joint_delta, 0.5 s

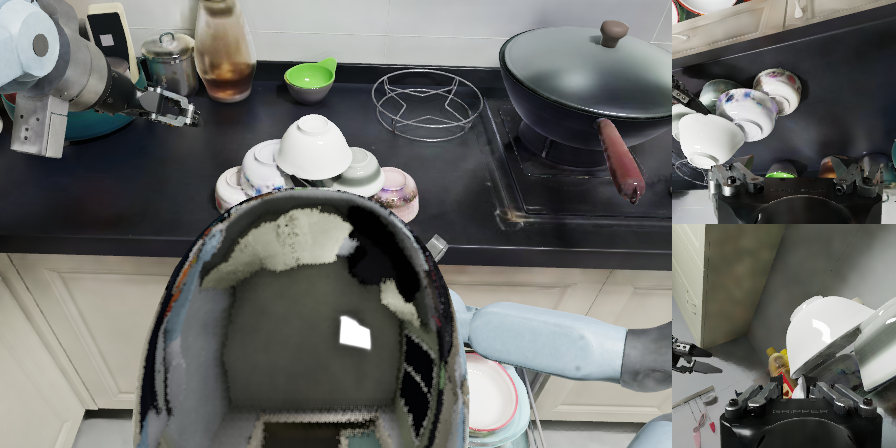R joints -161 -43 109 107 114 40 -15, 554 52 109, 57 72 39, 78 -33 -53, 21. L joints 53 68 -34 -103 26 -37 -9, 530 220 226, 68 -23 -70, 28 96 -5, 85. Camera -93 -10 631, 73 0 -69, 3 -100 2

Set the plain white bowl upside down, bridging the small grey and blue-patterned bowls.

R480563445633394570577531 L500500500500500500500499
